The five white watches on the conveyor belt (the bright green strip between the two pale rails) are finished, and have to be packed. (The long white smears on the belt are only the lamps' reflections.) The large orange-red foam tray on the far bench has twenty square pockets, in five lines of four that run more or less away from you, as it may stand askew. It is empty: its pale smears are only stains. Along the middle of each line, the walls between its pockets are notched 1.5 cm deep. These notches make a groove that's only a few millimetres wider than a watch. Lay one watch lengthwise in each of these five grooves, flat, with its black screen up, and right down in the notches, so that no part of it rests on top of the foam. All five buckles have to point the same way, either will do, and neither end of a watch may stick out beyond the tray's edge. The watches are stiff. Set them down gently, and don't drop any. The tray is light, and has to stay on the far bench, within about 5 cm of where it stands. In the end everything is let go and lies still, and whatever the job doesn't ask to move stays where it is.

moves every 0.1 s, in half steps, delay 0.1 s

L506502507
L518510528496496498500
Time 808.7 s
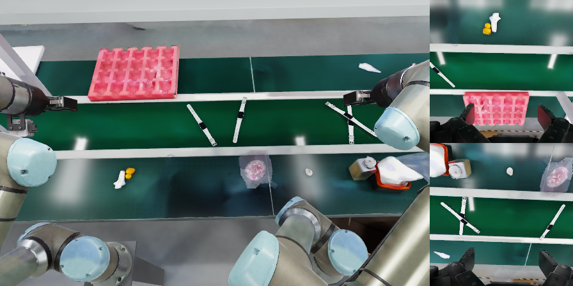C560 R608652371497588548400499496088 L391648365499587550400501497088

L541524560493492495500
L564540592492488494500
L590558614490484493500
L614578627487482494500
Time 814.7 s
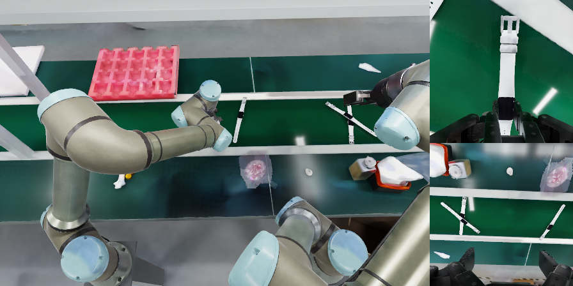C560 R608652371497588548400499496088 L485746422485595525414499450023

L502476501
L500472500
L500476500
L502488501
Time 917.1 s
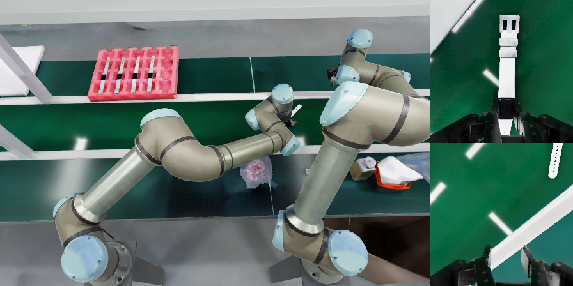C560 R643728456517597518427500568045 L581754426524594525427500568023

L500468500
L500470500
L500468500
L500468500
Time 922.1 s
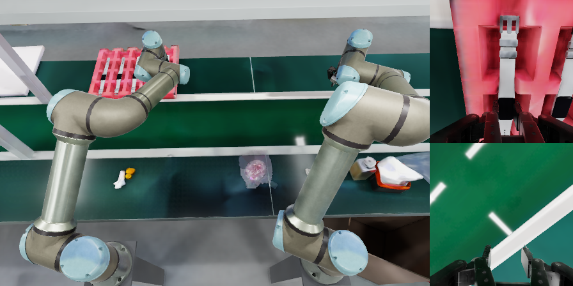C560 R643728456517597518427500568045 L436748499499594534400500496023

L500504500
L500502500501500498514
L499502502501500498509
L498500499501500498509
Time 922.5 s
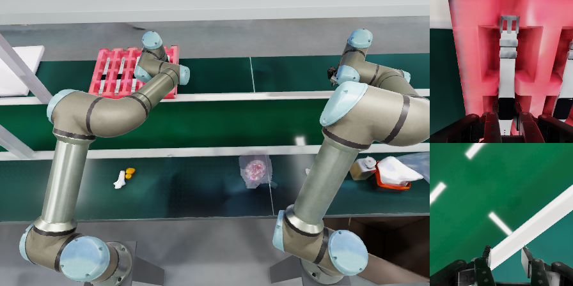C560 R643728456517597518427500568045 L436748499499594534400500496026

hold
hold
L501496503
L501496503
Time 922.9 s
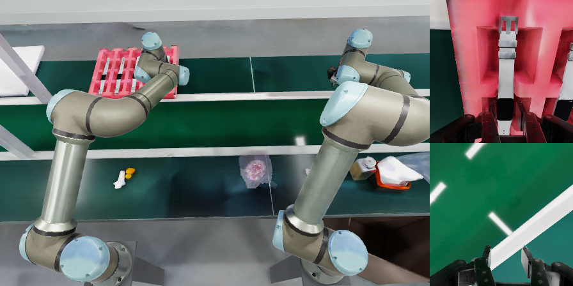C560 R643728456517597518427500568045 L436749499499594534400501496032

hold
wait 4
L500490500
L500480500
L500470500
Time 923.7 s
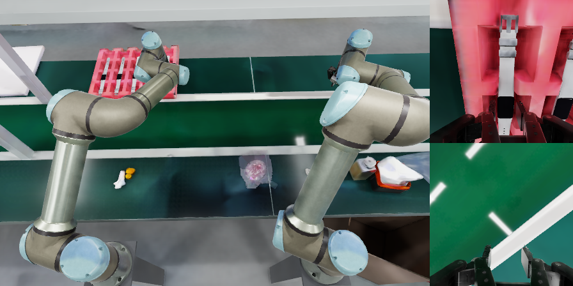C560 R643728456517597518427500568045 L436747499499594535400501496032

L500468500
L500470500
L500470500
L500470500
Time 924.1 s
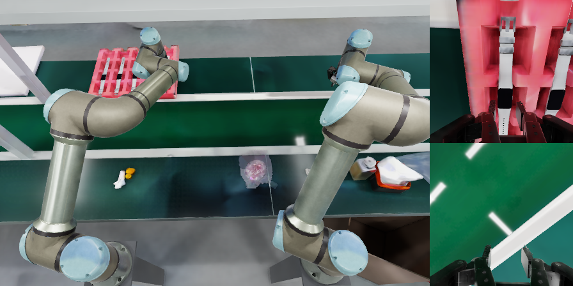C560 R643728456517597518427500568045 L436742499499594535400501496032

L500470500
L500470500500500500514
L500470500500500500514
L500480500500500500513
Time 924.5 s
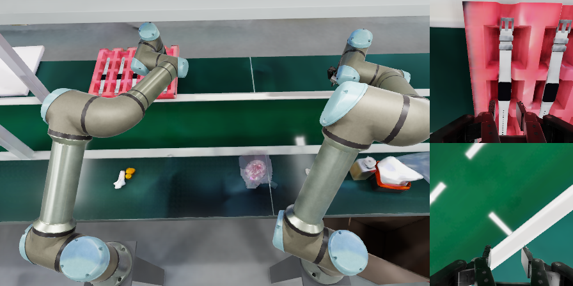C560 R643728456517597518427500568045 L436737499499594535400501496039

L499490502
hold
hold
hold
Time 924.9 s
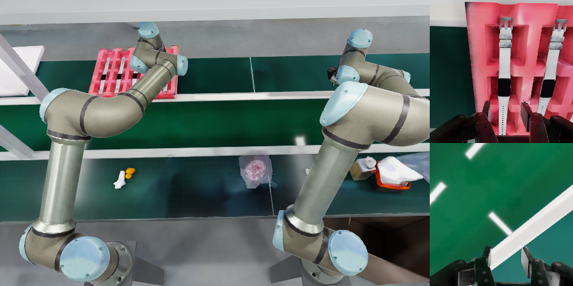C560 R643728456517597518427500568045 L436735499500594535400501496046

hold
L501500494
L499496473
L494488445
L490478419
L485476400
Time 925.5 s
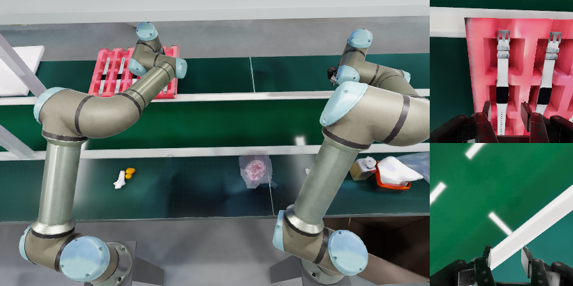C560 R643728456517597518427500568045 L435734493500594534400501497046

L481478384
L479482379
L478486387
L480490406
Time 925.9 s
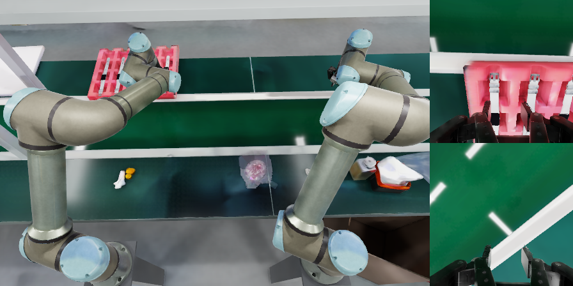C560 R643728456517597518427500568045 L431731472500594534400501497046

L488494438
L495498472
L500498496
hold
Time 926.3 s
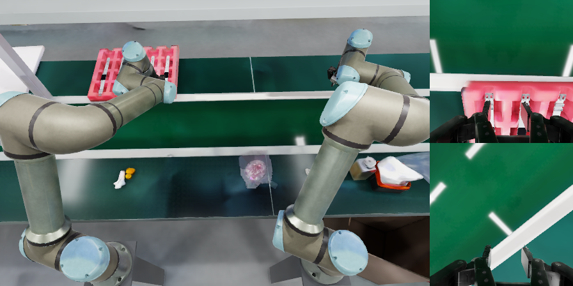C560 R643728456517597518427500568045 L429730461500594534400501497046

hold
hold
hold
hold
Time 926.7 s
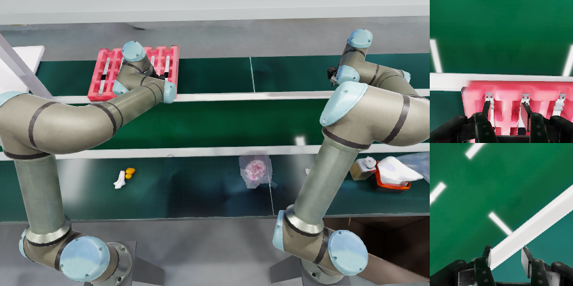C560 R643728456517597518427500568045 L429730461500594535400501497046

hold
hold
hold
hold
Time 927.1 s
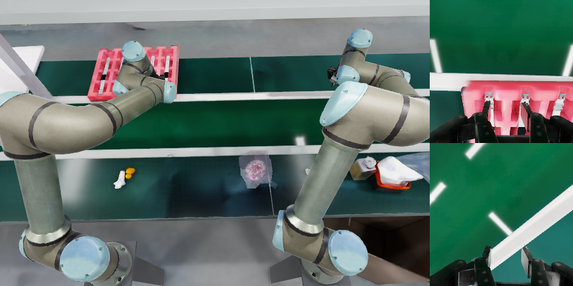C560 R643728456517597518427500568045 L429730461499594535400501496046

hold
hold
hold
hold
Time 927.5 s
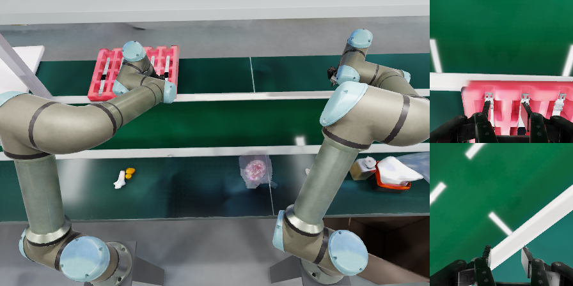C560 R643728456517597518427500568045 L429730461499594535400501496046

done
